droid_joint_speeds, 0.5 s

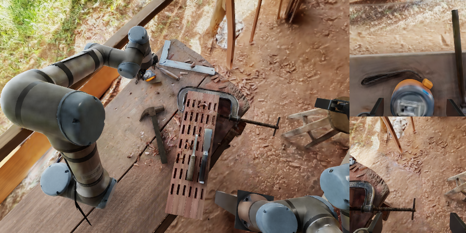R joints -73 -54 -113 -77 82 16, 376 -460 413, 45 0 -89, -1 -100 -1, 87. L joints -96 -117 -104 -50 90 -65, 571 205 32, 0 0 -100, 85 -53 0, 82. Camera 80 -26 1013, 28 5 -96, 18 -98 0

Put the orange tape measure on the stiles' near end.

[0.00, 0.00, 0.00, 0.00, 0.00, 0.00, 0.00, 0.00, -0.01, -0.01, 0.02, 0.00, 0.00, 0.06]
